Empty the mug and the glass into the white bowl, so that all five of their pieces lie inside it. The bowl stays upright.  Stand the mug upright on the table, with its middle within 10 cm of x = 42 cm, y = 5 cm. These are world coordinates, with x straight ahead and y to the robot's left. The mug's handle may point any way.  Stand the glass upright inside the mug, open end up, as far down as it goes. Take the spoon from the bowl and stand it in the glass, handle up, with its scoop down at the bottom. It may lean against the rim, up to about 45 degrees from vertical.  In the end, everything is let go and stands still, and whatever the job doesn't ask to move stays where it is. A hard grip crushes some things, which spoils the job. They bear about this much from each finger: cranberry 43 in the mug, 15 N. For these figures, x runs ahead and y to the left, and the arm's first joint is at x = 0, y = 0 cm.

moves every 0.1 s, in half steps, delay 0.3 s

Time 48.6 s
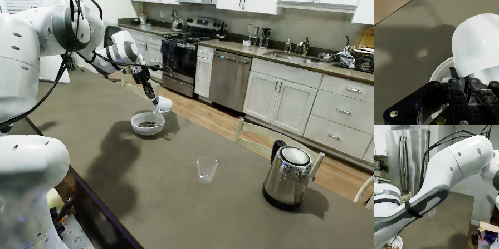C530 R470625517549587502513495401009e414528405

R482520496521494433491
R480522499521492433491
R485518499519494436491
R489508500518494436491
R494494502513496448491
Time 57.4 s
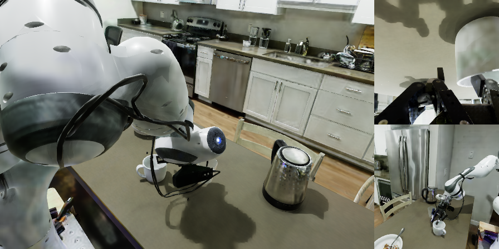C530 R487643430459568561413491451040e466522315

R632424412493570505500
R646440416492584507500
R653456422491592505500
R642482440491586505500
R632500455491578505500
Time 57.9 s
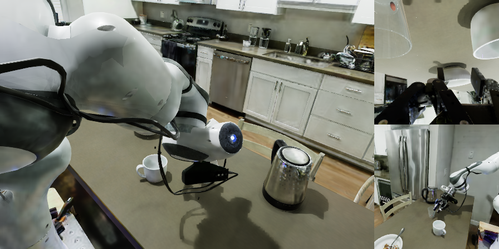C530 R502629422470566570405490469040e456518306

R591522480493554505500
R559534500492532503500
R532532507494516502500
R520522508496510501500
R516512503498506501500
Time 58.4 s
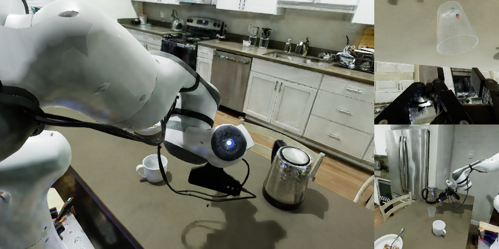C530 R530623411507566574403486522040e450516303

R513508500
R512508498
R510508499
R508506499
R504504501
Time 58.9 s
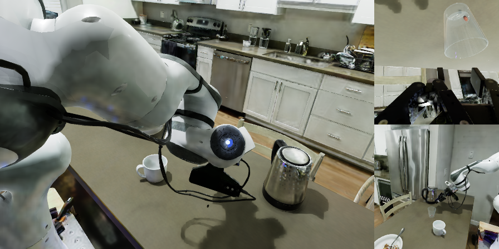C530 R532625412509568573404486526040e453517305

hold
hold
hold
hold
hold
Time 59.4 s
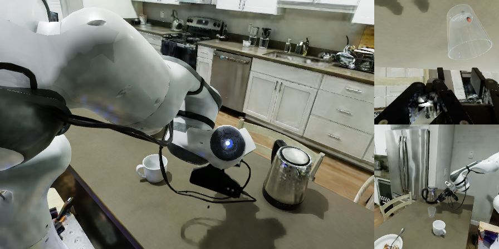C530 R533626412511568573405486527040e454517305

R503510508
R504522516
R507542531
R508558546
R509560548
R508554546
R509536531
R509522518
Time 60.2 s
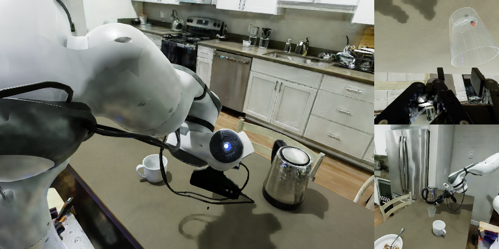C530 R534632416511569572405485528040e460521307

R509510507
R509502501502498495500
R506500498500496494500
R504498499500496494500
R501498497500496494460
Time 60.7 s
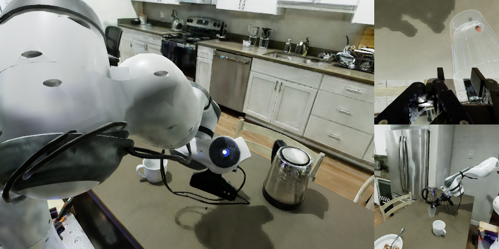C530 R535638421510568572406484529040e468527309

R501498497500496494460
R501498497501496496463
R499498498499496498472
R499498498499498498482
R499498498500500500491
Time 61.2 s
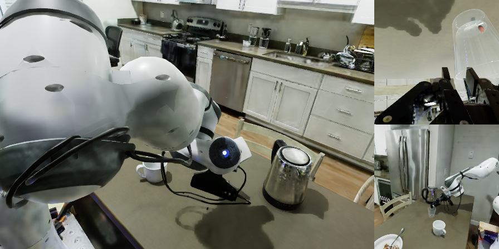C530 R535639421511568572405485529027e468527308

R499500498500500500494
R499500498500500500494
R499500498500500500494
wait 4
R499490498
R499480498
R497456499
R494432502
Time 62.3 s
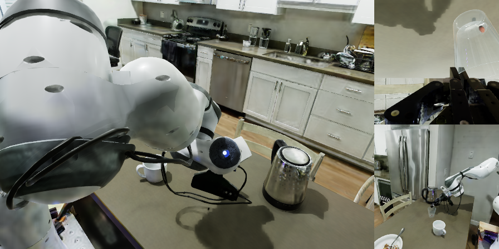C530 R536638421511568573405486528006e468527308

R492430501
R487440498
R484464497494500506494
R482482498494502506494
R483494500494502508494
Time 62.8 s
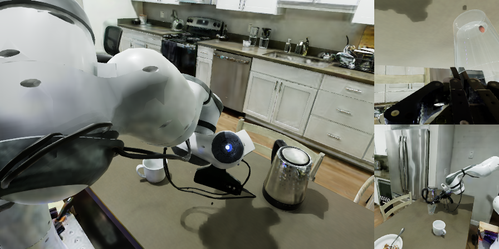C530 R537630421513565575404488527006e465525307

R484496502494502508494
R485496501496502508494
R487496500496504508494
R489496500496502506494
R492496501
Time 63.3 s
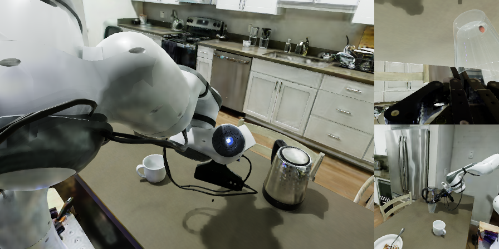C530 R537628421512566574404488526006e462522307

R496496499
hold
hold
hold
hold
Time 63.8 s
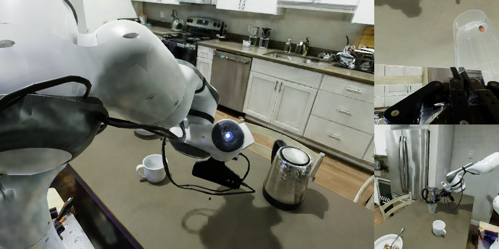C530 R535627421511568573405486527006e461520309

hold
hold
hold
R490486514500502500494
R481474524
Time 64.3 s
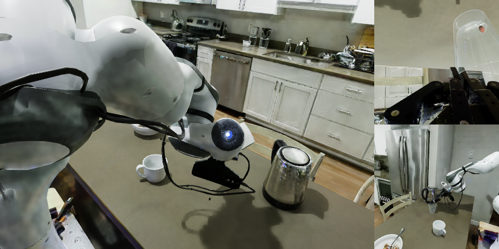C530 R535627420511569572405486527006e460519310

R449448552494506506494
R423430575487510511494
R396428595476516517494
R378436605467518520494
R369460609459522523494
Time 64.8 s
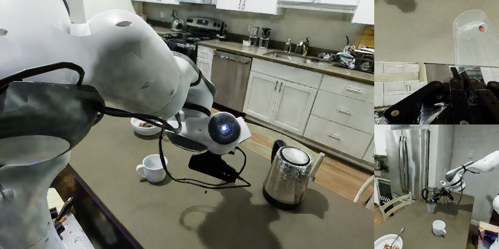C530 R531622426509567574405483528006e457517312

R370480606454524525494
R377502606450528526494
R384514610451530528494
R393518617452532532494
R398512626455534533494
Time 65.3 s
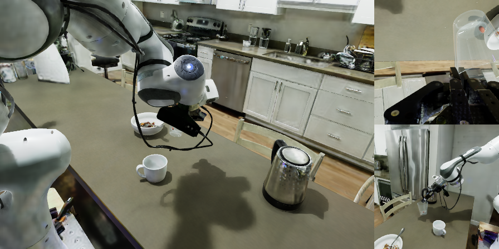C530 R508606448504575566411473536006e441503329

R402514631452538538494
R402516635449542542494
R414530627442546546494
R425540623438548548494
R442550606439548549494
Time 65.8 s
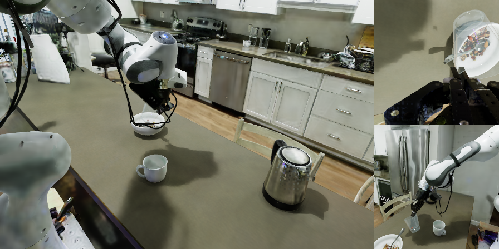C530 R479612468491591541427466559006e425499356

R457554594440548551494
R471552574442546551494
R479542561444544550494
R495518551447542547494
R505494545450538545494
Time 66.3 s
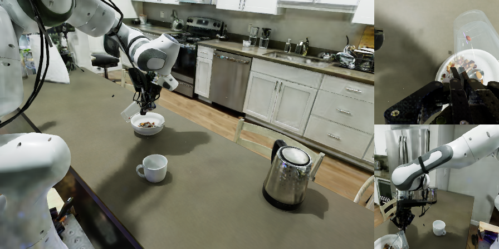C530 R457624484460591507464477590006e419513389

R514482540454536542494
R519476536457534541494
R520480531457534539494
R517486530457532539494
R514488527455530540494
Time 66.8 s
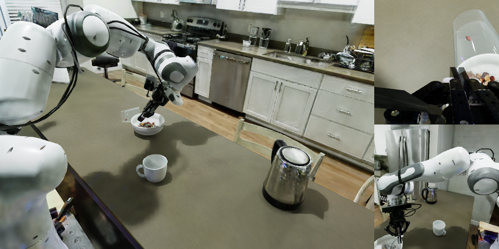C530 R453632488431572492493504600006e432535407

R513490525455530540494
R512484521458528538494
R509478520460526536494
R506472517469520526494
R504468518476514517494
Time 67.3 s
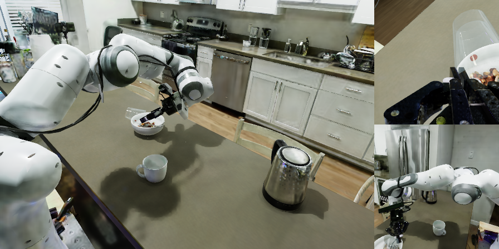C530 R455633489413549493509530595006e447552410

R500466517486506507494
R498464518492500501494
R496464518
R498466518
R499468515
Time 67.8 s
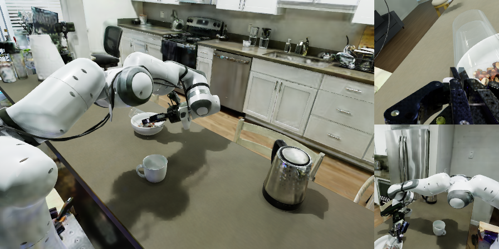C530 R457635489404529499514549586006e456564408

R500470513
R500476511
R500482506
R501490502
hold
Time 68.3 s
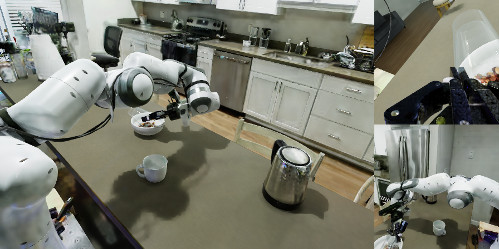C530 R456632490404529498513551585006e456565408

hold
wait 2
R507490485507498495494
R514482474512492492494
R528476454537478478494
R538476435556462465494
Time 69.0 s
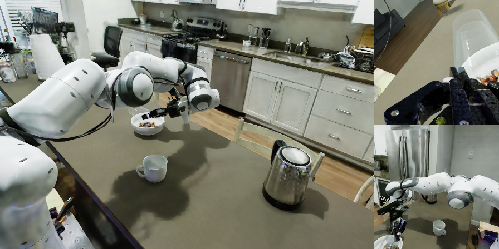C530 R457630491405530497514551585006e456564408

R546478420573450455494
R548478415581444448494
R547478407587442446494
R545478395589440447494
R540478381590438449494
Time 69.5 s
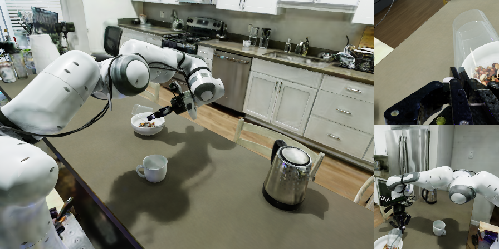C530 R465627484412546492504525597006e453554407

R534478371588438449494
R527478361586438450494
R516482354586436450494
R506484351586434450494
R498484352585434448494
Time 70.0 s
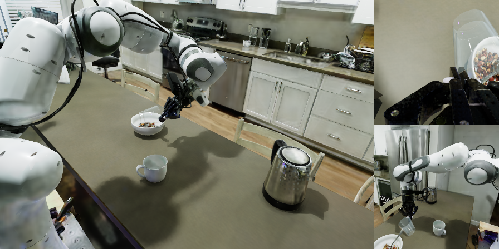C530 R478623472433575498474480594006e441529399

R495478362587434446494
R496468376590432442494
R493460392589434440494
R493454405591436440494
R492456420589438440494
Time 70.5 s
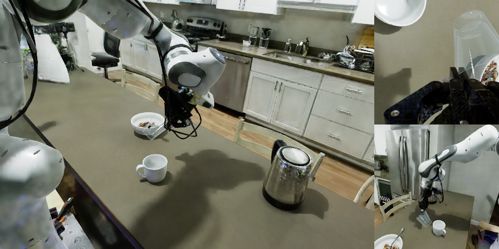C530 R487620451456587522436452559006e432505372

R493458428587442441494
R498470435580448444494
R501478438572452446494
R507502453549466459494
R506522470530478470494
